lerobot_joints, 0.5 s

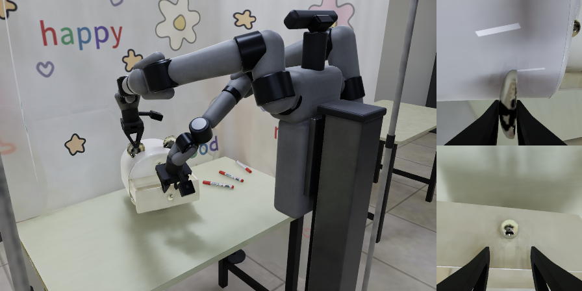R joints -72 -25 -105 -74 -27 24 -64, 339 237 151, 40 -5 -91, 12 99 0, 40. L joints -66 45 -62 -71 -6 -3 -77, 530 253 257, -2 -8 -100, -95 31 -1, 16. Camera -587 808 694, 72 -61 -34, -64 -76 0
{"right_j1.pos": -72.2, "right_j2.pos": -24.9, "right_j3.pos": -104.5, "right_j4.pos": -73.6, "right_j5.pos": -27.3, "right_j6.pos": 23.5, "right_j7.pos": -64.4, "right_grip.pos": 44, "left_j1.pos": -66.5, "left_j2.pos": 44.5, "left_j3.pos": -61.6, "left_j4.pos": -70.7, "left_j5.pos": -5.9, "left_j6.pos": -3.3, "left_j7.pos": -76.6, "left_grip.pos": 18}

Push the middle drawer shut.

{"right_j1.pos": -72.0, "right_j2.pos": -22.2, "right_j3.pos": -101.7, "right_j4.pos": -64.0, "right_j5.pos": -29.3, "right_j6.pos": 13.1, "right_j7.pos": -60.3, "right_grip.pos": 45, "left_j1.pos": -66.3, "left_j2.pos": 44.6, "left_j3.pos": -61.6, "left_j4.pos": -70.7, "left_j5.pos": -5.8, "left_j6.pos": -3.5, "left_j7.pos": -76.7, "left_grip.pos": 4}
